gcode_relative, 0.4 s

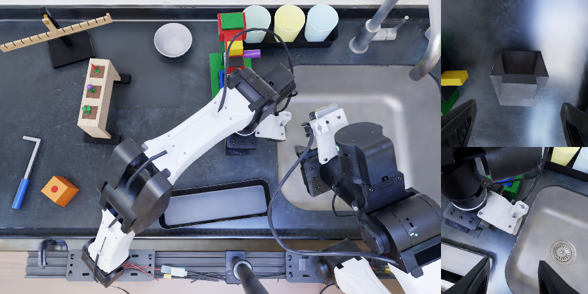R 217 -159 258, 57 24 -79, 38 -92 0, 43. L 287 -38 82, 0 7 -100, -100 -1 0, 75. Camera 60 0 885, 24 0 -97, 1 -100 0

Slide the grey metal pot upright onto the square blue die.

T1 G91 G1 X0.0 Y0.0 Z0.0 A0.0 B0.0 C0.0 S43.6
T2 G91 G1 X4.8 Y-0.3 Z-24.2 A-0.8 B-1.1 C-0.1 S75.8
